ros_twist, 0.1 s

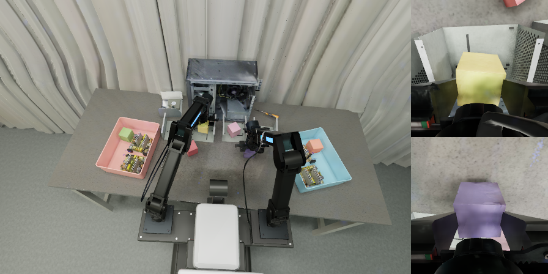R 370 -178 93, 21 0 -98, -3 100 0, 53. L 528 80 89, 16 -3 -99, 11 99 -1, 54. Camera -188 37 1146, 51 2 -86, 4 -100 0

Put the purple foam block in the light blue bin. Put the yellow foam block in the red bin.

right_twist: {linear: {x: 0.003, y: -0.123, z: 0.251}, angular: {x: -0.02, y: 0.03, z: -0.08}}
right_gripper: {position: 0.012}
left_twist: {linear: {x: -0.033, y: 0.103, z: 0.246}, angular: {x: -0.11, y: -0.33, z: 0.08}}
left_gripper: {position: 0.013}
